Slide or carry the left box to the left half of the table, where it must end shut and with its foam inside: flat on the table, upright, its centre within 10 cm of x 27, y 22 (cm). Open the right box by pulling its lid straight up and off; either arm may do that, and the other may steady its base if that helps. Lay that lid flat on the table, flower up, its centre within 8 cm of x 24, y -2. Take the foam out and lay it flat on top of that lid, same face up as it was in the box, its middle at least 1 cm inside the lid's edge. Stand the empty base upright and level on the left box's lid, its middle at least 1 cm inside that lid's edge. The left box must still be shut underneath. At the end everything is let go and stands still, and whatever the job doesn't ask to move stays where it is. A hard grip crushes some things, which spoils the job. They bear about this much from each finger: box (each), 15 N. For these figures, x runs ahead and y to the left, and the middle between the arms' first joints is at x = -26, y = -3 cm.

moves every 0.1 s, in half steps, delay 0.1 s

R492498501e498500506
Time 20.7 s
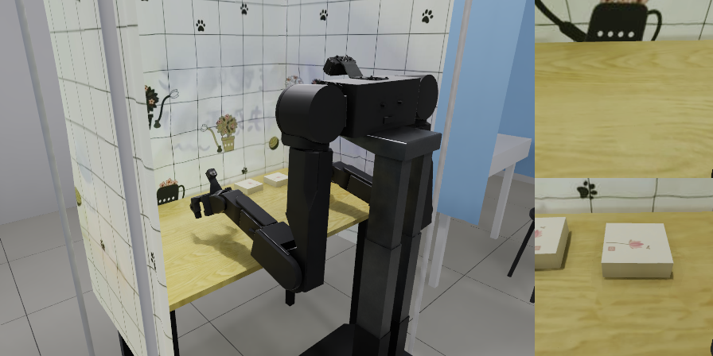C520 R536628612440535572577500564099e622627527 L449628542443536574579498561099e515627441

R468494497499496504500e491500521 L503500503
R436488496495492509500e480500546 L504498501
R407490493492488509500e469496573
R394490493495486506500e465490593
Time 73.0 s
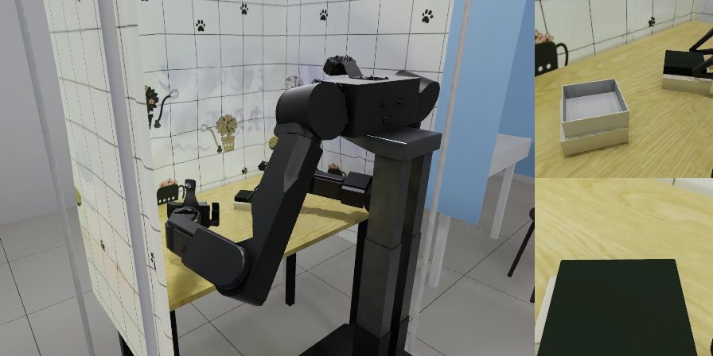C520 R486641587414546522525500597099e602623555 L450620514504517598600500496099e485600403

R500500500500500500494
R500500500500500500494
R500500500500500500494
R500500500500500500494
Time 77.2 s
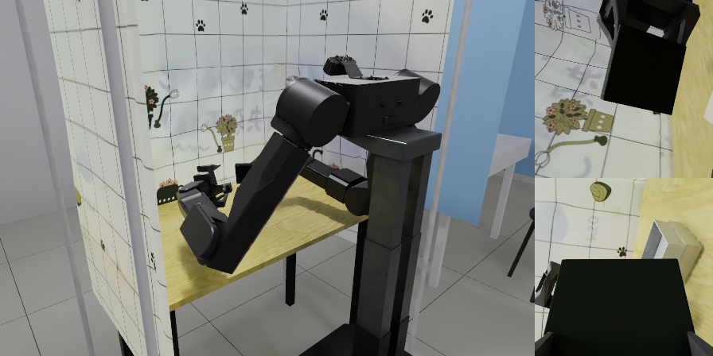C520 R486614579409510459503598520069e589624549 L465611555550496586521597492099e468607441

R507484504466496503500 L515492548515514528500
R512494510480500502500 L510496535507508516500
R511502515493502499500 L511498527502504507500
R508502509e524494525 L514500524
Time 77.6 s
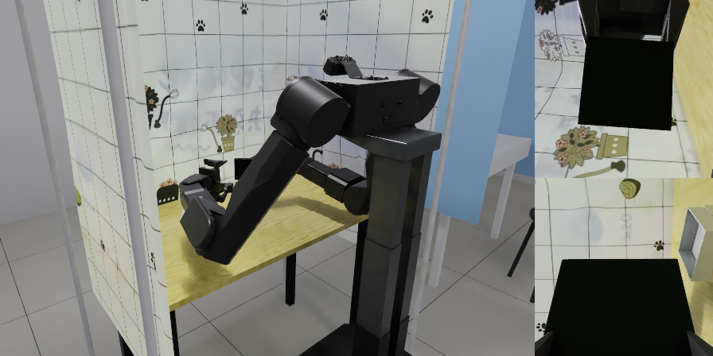C520 R485610578410500456500600501069e589623550 L467610562557499582505600498099e466607449

R508500509e527494527 L517498530502502504500
R515512510505498494500 L517494527503502505500
R524514528505504494500 L513494521
R519508524504504495500 L509496520503502503500
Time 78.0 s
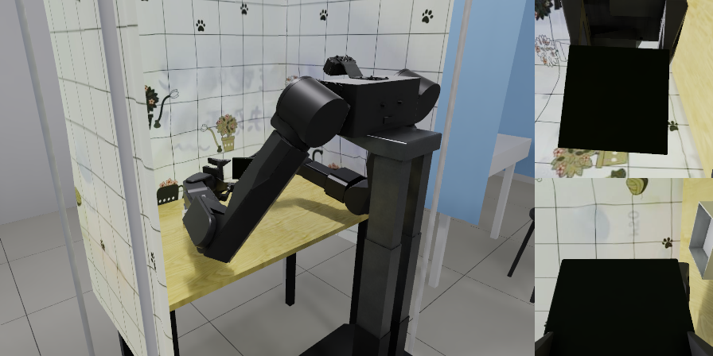C520 R484609576410497456498600498069e589623551 L470610565558499582502600499099e466607451

R510502510 L511496522
R503498503 L512496523502502504500
Re513496516 L512496517
Re511496515 L505494512
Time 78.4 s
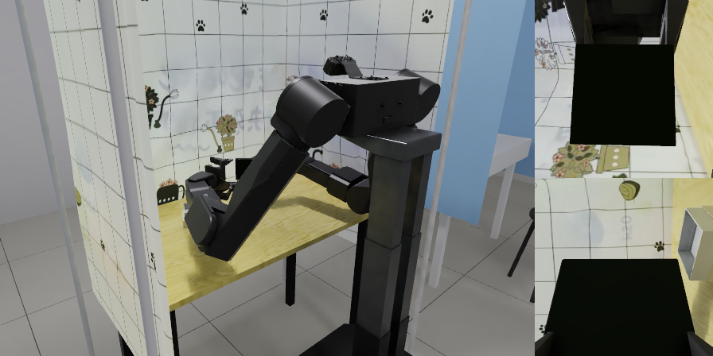C520 R486611579410499457500600499069e591623553 L471610568558500581501600500099e466607454

L504496508
L504496508
R497496497 L504496508
R497498497 L504496508
R498498496 L502496507
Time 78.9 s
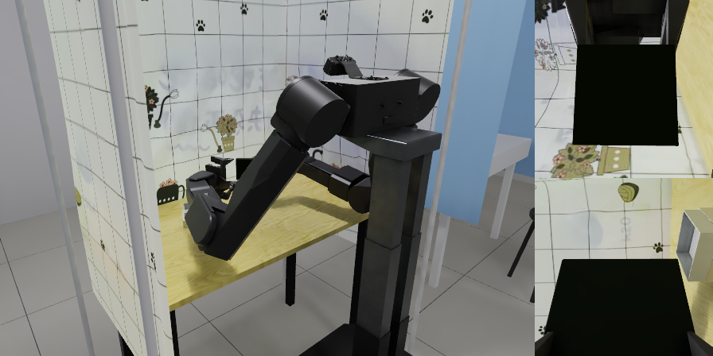C520 R486611579410500457501600499069e593622554 L471610568559500581500600500099e466607454

L502498504
hold
hold
hold
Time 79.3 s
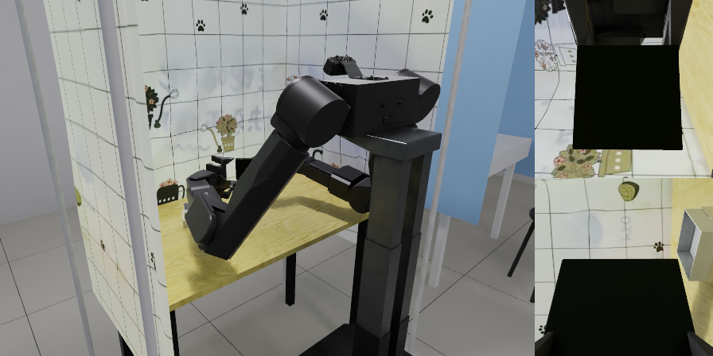C520 R486611579410500457500600499069e593622554 L472610569559500581500600501099e466607455

L509502518
L516504531
L522504536
L513504521
L507504514
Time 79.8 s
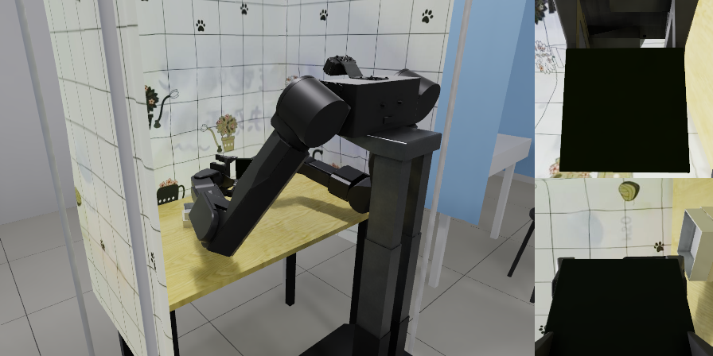C520 R486611579410500457500600499069e593622554 L475610574559499581500600501099e467608460

L505502512
L510500516
L513498516
L510500513
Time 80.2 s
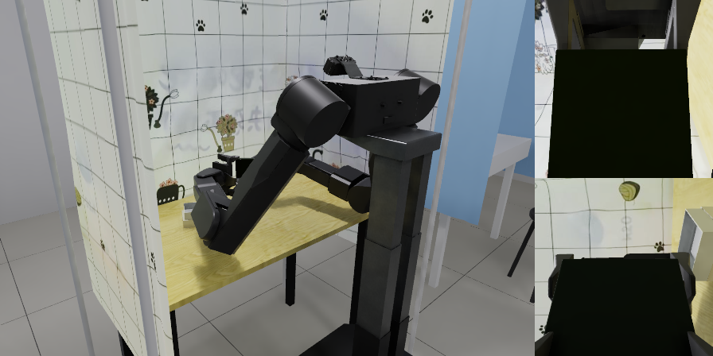C520 R486611579410500457500600499069e593622554 L476610577559499581500600501099e467608462

L510502510
L508502512
L506500508
L503500503500502500466
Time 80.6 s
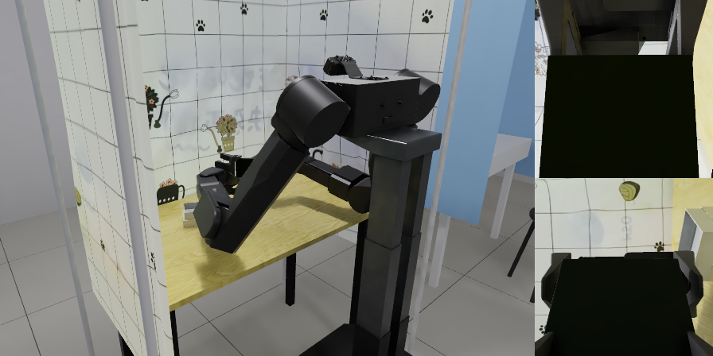C520 R486611579410500457500600499069e593622554 L478611579559499581500600501099e468609464

L500500500500500500466
L497502500500500500480
hold
hold
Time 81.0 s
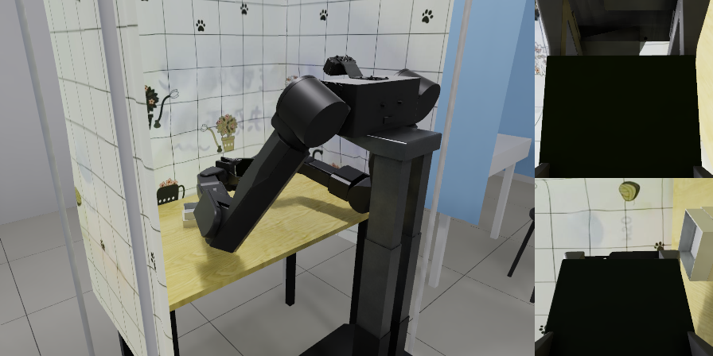C520 R486611579410500457500600499069e593622554 L478610580559499581500600501069e468609465

hold
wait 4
R502500501500500500532 L498502499498500499495
R502500501500500500532 L498502499498500499507
R502500501500500500520
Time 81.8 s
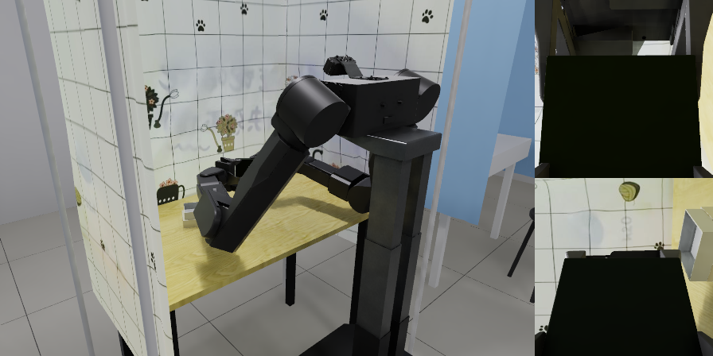C520 R486611579410500457500600499088e593622554 L478611580559499581500600501069e468609465

L501496498
L503496500
L501496498
hold
R527500515
R554500526
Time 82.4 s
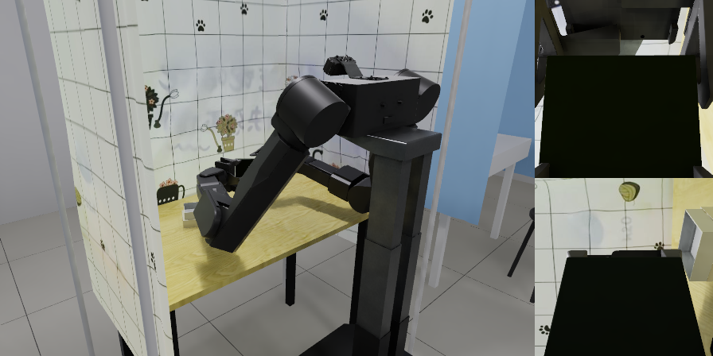C520 R487610579410499457500600499099e594622555 L478611580559500581500600501069e468609465

R569504539
R550510528
R542506527500518500500 L502504501496494486500
R547500534499530502500 L503510503490490474500
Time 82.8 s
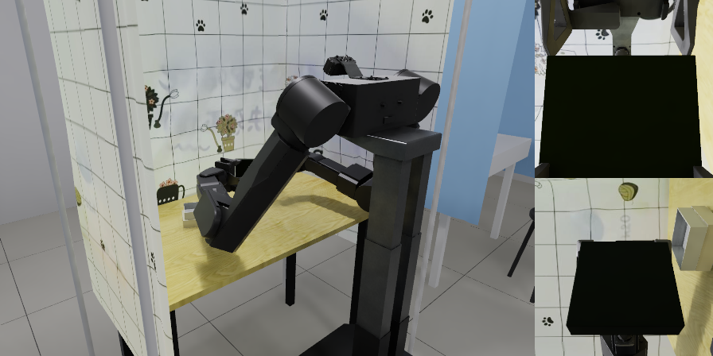C520 R497610585409500459500600500099e601622556 L478611580558499581502600500069e468609465

R545502524499524502500 L506506499494494479500
R547504531500526500500 L510510498494492476500
R551498542500534500500 L504510501491488470500
R541502529501524498500 L504506498495492478500
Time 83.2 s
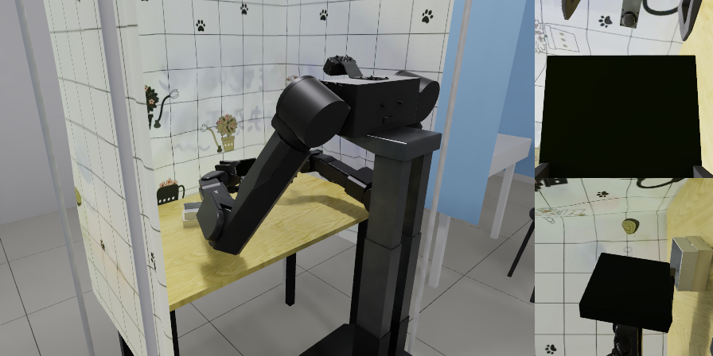C520 R505610592403499477499600499099e607624550 L478613581554496584518598493069e470611464

R542504527501524498500 L508510499495492475500
R551502542501534498500 L503508500493488468500
R544504529501526498500 L504510498494492479500
R519508505498510499500 L507510498494492476500
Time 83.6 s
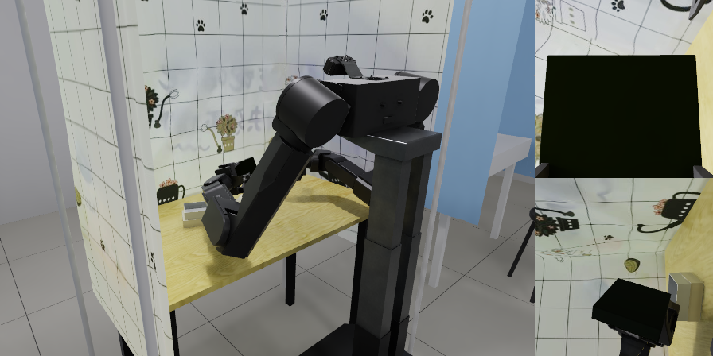C520 R514609599400499496499600500099e612626544 L479615581547492588535593489069e475614463

L500508500490488468500
R496500499 L506512499491486464500
R494502498 L508516499489488463500
R494502498 L507516498489488463500
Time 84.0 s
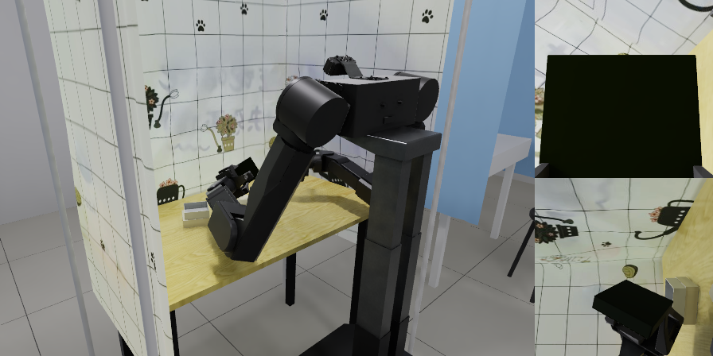C520 R516610600400499498499600499099e614626542 L479617581539490592555582486069e480617462

R495504496 L501512498490486465500
R495502496 L503512497489486463500
R497502497 L504514498489486463500
R497500497 L504514498490486465500
